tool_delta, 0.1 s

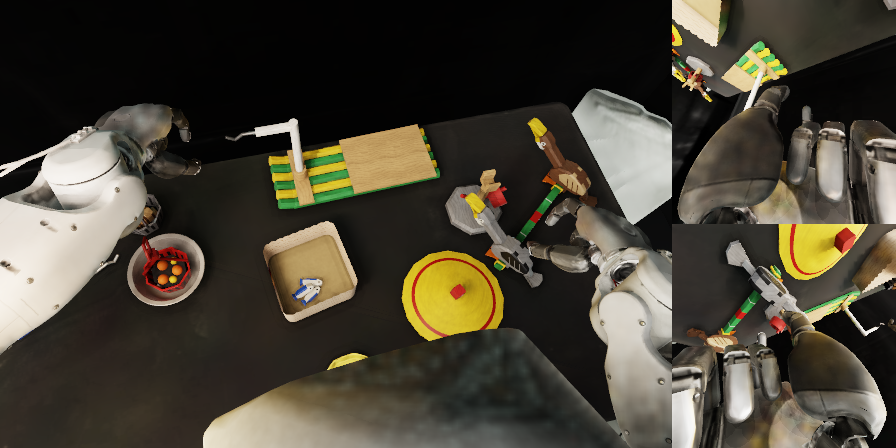R 332 686 294, -29 91 30, -68 2 -73, 42, tips -58 -64 202, -54 -116 202, -28 -75 100, -8 -78 94, 10 -86 82. L -228 612 405, 21 95 24, -40 -14 90, 35, tips -48 74 196, -47 119 197, -26 77 97, -6 80 93, 13 86 84. Camera 788, 0 91 42, 100 0 0

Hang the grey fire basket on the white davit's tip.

R500500500500500500502t500500500i500501500r500500500 L616511508507500479501l500500500
